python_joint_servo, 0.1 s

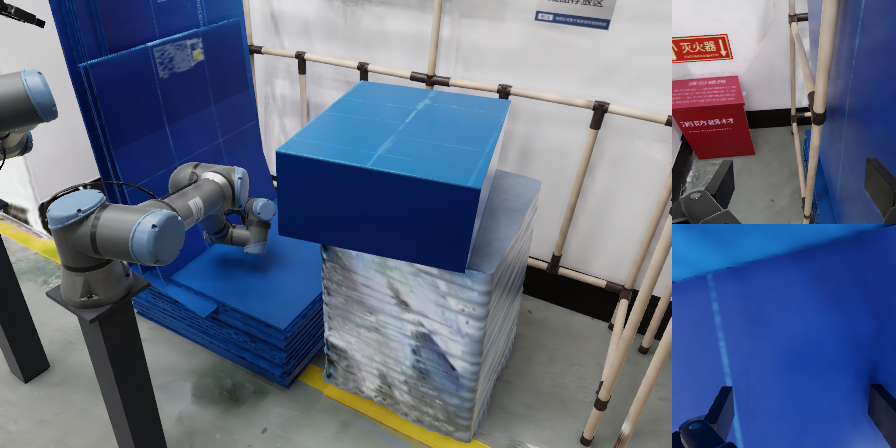R joints -68 -194 -41 21 133 155, 775 63 373, 31 86 -41, -94 34 0, 87. L joints -13 -30 -127 -91 36 66, 369 368 1079, 84 3 -54, 1 -100 -3, 87. Camera -507 -1305 1463, 70 48 -54, 57 -82 1
right.servo_j([-1.186, -3.389, -0.714, 0.373, 2.314, 2.707])
right.gripper.move(0.087)
left.servo_j([-0.225, -0.528, -2.215, -1.594, 0.624, 1.144])
left.gripper.move(0.087)

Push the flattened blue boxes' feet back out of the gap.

right.servo_j([-1.173, -3.388, -0.708, 0.374, 2.305, 2.714])
